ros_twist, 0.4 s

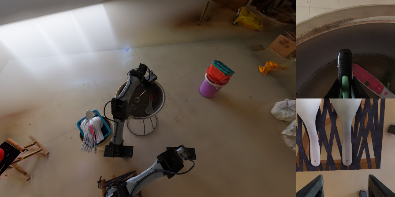R -225 140 440, -7 13 -99, 95 32 -3, 51. L 472 14 557, 27 -42 -87, -81 -59 3, 11. Camera -133 8 1352, 52 2 -85, 3 -100 0

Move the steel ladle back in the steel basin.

right_twist: {linear: {x: 0.000, y: 0.000, z: 0.000}, angular: {x: 0.00, y: 0.00, z: 0.00}}
right_gripper: {position: 0.051}
left_twist: {linear: {x: 0.028, y: 0.028, z: -0.043}, angular: {x: 0.07, y: 0.08, z: 0.27}}
left_gripper: {position: 0.000}
